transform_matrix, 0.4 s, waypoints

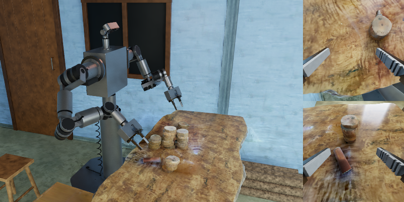R 446 -433 131, 76 -9 -65, -11 -99 0, 78. L 475 237 117, 48 -16 -86, -31 -95 0, 78. Camera 946 -1678 880, -32 88 -34, 94 34 0
right matrix: 0.644 -0.113 0.757 0.446 -0.073 -0.994 -0.087 -0.433 0.762 0.001 -0.648 0.131; gripper: 0.078
left matrix: 0.818 -0.311 0.484 0.475 -0.269 -0.950 -0.157 0.237 0.509 -0.002 -0.861 0.117; gripper: 0.078

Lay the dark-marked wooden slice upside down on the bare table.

right matrix: 0.211 -0.156 0.965 0.574 -0.029 -0.988 -0.154 -0.431 0.977 0.005 -0.213 0.093
left matrix: 0.818 -0.311 0.484 0.475 -0.268 -0.950 -0.157 0.237 0.509 -0.001 -0.861 0.117
